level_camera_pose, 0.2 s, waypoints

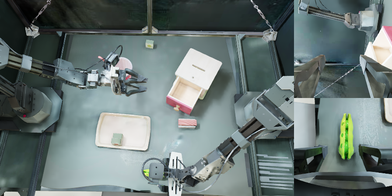R 42 921 62, -50 86 4, 9 1 100, 56. L -18 720 348, 100 2 -4, -2 100 -1, 56. Camera 955, -1 92 38, 100 1 0
R511730266450586504509501600056 L495680337600502496498600499056

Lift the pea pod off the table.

R509734267450587505512501599056
